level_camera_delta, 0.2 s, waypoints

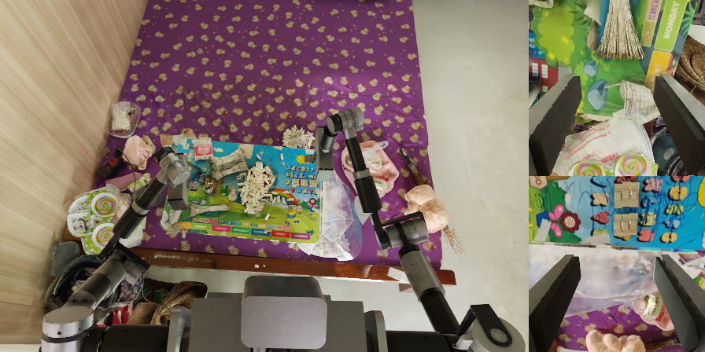R 197 1154 539, 0 100 -1, 4 1 100, 38. L -248 1152 442, 1 100 0, 7 0 -100, 36. Camera 1293, 1 91 41, 100 -1 0

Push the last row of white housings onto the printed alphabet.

done
